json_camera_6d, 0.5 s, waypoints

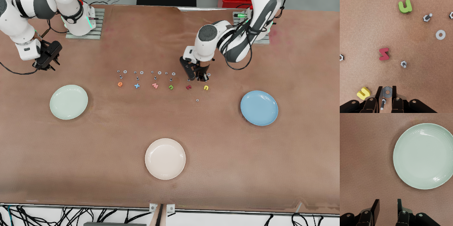R -553 -228 973, 0 32 95, -49 83 -28, 32. L 154 -193 1089, 1 31 95, -43 -86 28, 19. Camera 1033, 1 -31 -95
{"right": {"position": [-0.553, -0.228, 0.973], "rotation": [0.873, 0.465, -0.151, -0.489, 0.827, -0.278], "gripper": 0.032}, "left": {"position": [0.154, -0.193, 1.089], "rotation": [-0.905, 0.409, -0.118, -0.426, -0.860, 0.283], "gripper": 0.019}}

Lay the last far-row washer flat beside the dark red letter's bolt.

{"right": {"position": [-0.553, -0.228, 0.973], "rotation": [0.873, 0.465, -0.151, -0.489, 0.827, -0.278], "gripper": 0.032}, "left": {"position": [0.129, -0.236, 1.119], "rotation": [-0.899, 0.412, -0.148, -0.437, -0.854, 0.282], "gripper": 0.000}}
